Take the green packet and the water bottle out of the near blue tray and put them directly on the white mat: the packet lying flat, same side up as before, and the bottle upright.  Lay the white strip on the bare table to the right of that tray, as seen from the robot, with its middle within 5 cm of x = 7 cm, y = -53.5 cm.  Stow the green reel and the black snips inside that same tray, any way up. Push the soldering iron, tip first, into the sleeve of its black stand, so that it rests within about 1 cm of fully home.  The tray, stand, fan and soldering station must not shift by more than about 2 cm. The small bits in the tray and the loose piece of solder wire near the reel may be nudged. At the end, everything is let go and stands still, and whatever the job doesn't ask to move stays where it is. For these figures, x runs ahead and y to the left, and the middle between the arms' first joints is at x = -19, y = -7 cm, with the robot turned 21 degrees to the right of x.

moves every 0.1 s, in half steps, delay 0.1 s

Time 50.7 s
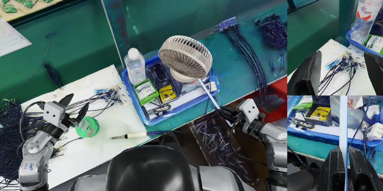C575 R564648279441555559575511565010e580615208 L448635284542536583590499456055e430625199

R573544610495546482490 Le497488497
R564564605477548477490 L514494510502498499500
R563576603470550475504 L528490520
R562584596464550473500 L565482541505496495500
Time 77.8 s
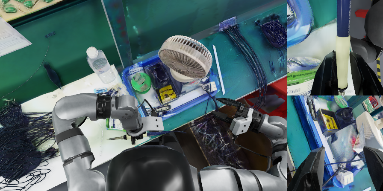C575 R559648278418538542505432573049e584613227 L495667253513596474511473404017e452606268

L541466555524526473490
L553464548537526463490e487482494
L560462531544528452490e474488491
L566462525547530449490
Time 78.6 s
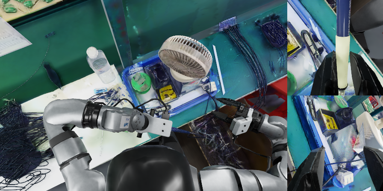C575 R559648278418538542505432573049e584613227 L511656262551586500477513404017e446606266

L566458523548530447490
L566458518550532447490
L566456518550532447490
L564456516550532447490
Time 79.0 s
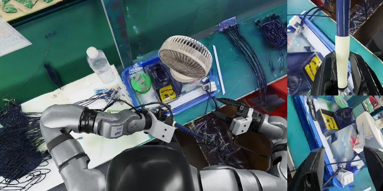C575 R559648278418538542505432573049e584613227 L522650265575565509471545415017e443610263

L559458520549530449490e499544489
L555460517547530451490e508546492
L534474526537522463490
L515488535528516475490
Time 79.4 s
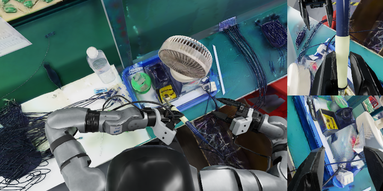C575 R559648278418538542505432573049e584613227 L532644269592539508475571434017e442617261

L501502535516508488490
L495508526508504494490
L496504513
hold
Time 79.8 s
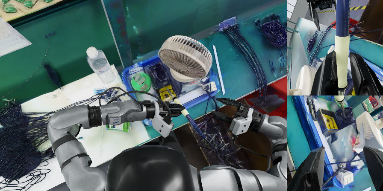C575 R559648278418538542505432573049e584613227 L533645274595532507478578441017e443619261

hold
L501496498
L501496498
L502496499
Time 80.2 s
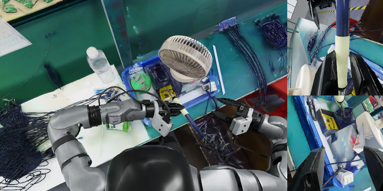C575 R559648278418538542505432573049e584613227 L532645275595532507478578441017e443619261

L502496499
L502496499
hold
hold
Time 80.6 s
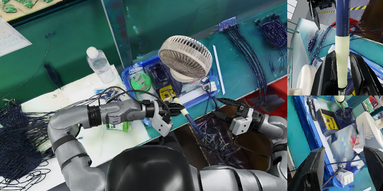C575 R559648278418538542505432573049e584613227 L532645275595531507479578442017e443619261

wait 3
L499500504
L498500506
L496502513
L494504521
L489510530
L486514536
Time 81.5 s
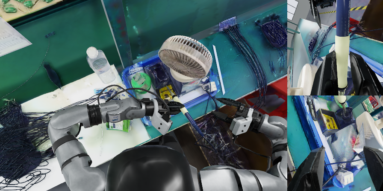C575 R559648278418538542505432573049e584613227 L532645276595531507479579442017e443619261

L481520545
L478526548
L478528550
L477528552
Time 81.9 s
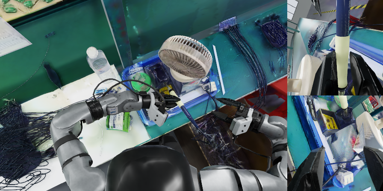C575 R559648278418538542505432573049e584613227 L529648283595531506479579442017e445620261

L478528550
L476526549
L478522544
L479518538e520518502
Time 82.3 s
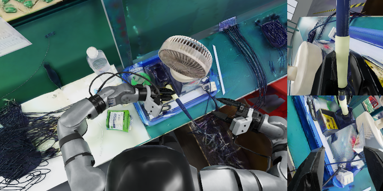C575 R559648278418538542505432573049e584613227 L527653290595531506478579442017e448622262

L484512529e516514500
L487508523
L489506518
L493500509
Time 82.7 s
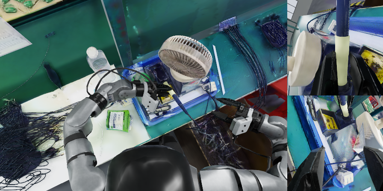C575 R559648278418538542505432573049e584613227 L525656294595531506478579442017e451625263

L496498505
L496498505
L496500505
L496498505
L496498505
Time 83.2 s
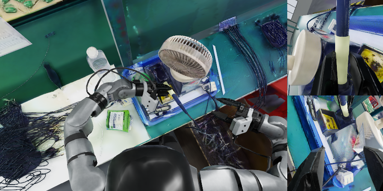C575 R559648278418538542505432573049e584613227 L524656295595531506478579442017e451625263

L499498504
hold
hold
hold
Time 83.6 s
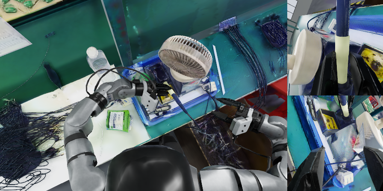C575 R559648278418538542505432573049e584613227 L524656295595531506478579442017e451625263

hold
hold
hold
L500500500500500500514
hold
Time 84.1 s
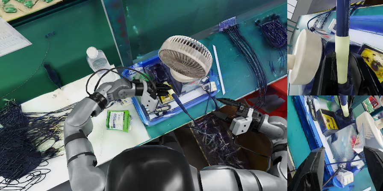C575 R559648278418538542505432573049e584613227 L524656295595531506478578442018e451625263

L498498499500500500512
L497498497
L483494495500502500506
L471490492500502500505
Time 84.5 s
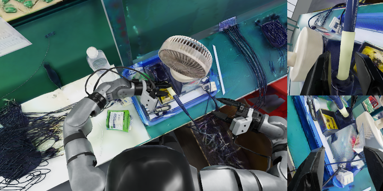C575 R559648278418538542505432573049e584613227 L523656296595531508479579442032e450624262

L449480488
L440470483
L428454474
L426442467499506496500
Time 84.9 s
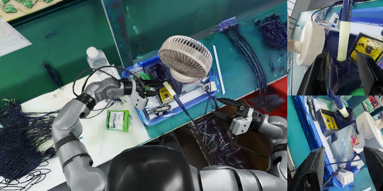C575 R559648278418538542505432573049e584613227 L513652295594533509478579442035e443621260

L439446466499506496500
L459452470499506496500e463484469
L481472480e481496480
L494484490
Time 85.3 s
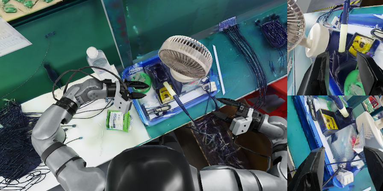C575 R559648278418538542505432573049e584613227 L502644291594532508478578442035e434616255

L504496495
L501500496
L501500496
L501500496
L501500496
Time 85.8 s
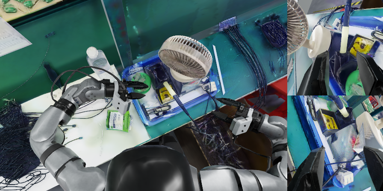C575 R559648278418538542505432573049e584613227 L501643291595531507478579442035e434616254

hold
hold
hold
hold
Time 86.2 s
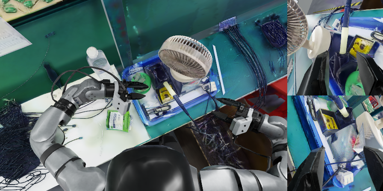C575 R559648278418538542505432573049e584613227 L501643290595531507478579442035e433616254

hold
hold
hold
hold
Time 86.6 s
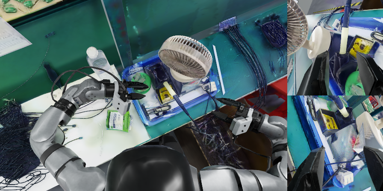C575 R559648278418538542505432573049e584613227 L502643290595531507478579442035e433616254

hold
hold
hold
hold
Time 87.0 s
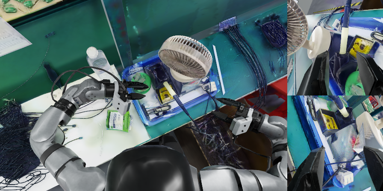C575 R559648278418538542505432573049e584613227 L502643290595531507478579442035e433616254

hold
hold
hold
hold
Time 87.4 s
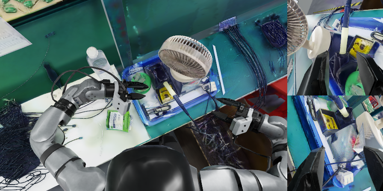C575 R559648278418538542505432573049e584613227 L502643290595531507478579442035e433616254

done
